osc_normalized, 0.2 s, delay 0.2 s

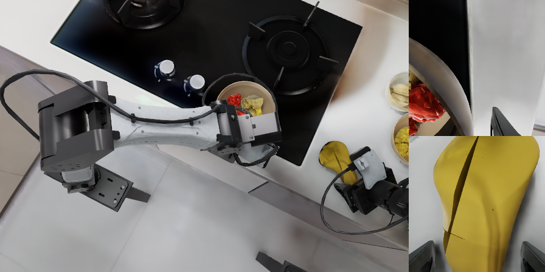R 282 -269 16, 23 43 -87, 86 -51 -2, 70. L 247 34 38, 28 -1 -96, -96 1 -28, 24. Camera 44 10 813, 22 11 -97, 44 -90 0

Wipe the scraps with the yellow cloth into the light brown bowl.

[-0.075, -0.125, 0.251, 0.001, 0.003, -0.007, -0.42, -0.106, 0.004, 0.256, 0.013, 0.017, 0.001, 0.50]
